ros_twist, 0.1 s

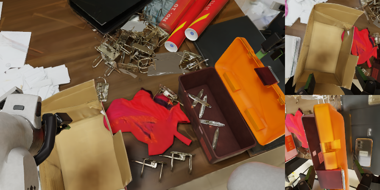R 439 -592 306, 0 46 -89, 0 -89 -46, 84. L 360 137 381, 29 -14 -95, 35 -90 24, 88. Camera 73 -13 1049, 44 -15 -89, -33 -94 0

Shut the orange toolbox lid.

right_twist: {linear: {x: 0.005, y: 0.008, z: -0.002}, angular: {x: 0.00, y: 0.00, z: 0.00}}
right_gripper: {position: 0.085}
left_twist: {linear: {x: 0.000, y: 0.000, z: 0.000}, angular: {x: 0.00, y: 0.00, z: 0.00}}
left_gripper: {position: 0.087}
